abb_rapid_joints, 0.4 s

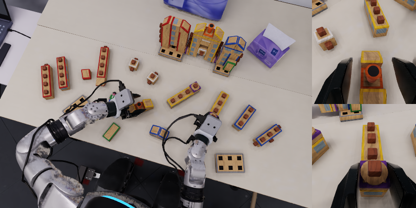R joints -21 -4 11 -1 19 34 -27, 401 -116 42, 91 -8 -40, -10 -100 -1, 31. L joints -23 63 -34 -8 -54 18 -16, 331 129 68, 63 -60 -50, -69 -72 0, 48. Camera 137 -22 857, 26 12 -96, 43 -90 0
T_ROB_R: MoveAbsJ [-20.6,-3.9,10.8,-1.0,18.8,34.2,-27.0], vmax, fine, tool0;
T_ROB_R: g_MoveTo 30.8;
T_ROB_L: MoveAbsJ [-23.3,63.2,-34.0,-7.9,-54.0,18.1,-16.1], vmax, fine, tool0;
T_ROB_L: g_MoveTo 48.4;

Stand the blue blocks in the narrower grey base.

T_ROB_R: MoveAbsJ [-20.5,-3.8,10.7,-1.1,18.5,35.0,-27.0], vmax, fine, tool0;
T_ROB_R: g_MoveTo 49.1;
T_ROB_L: g_MoveTo 49.5;
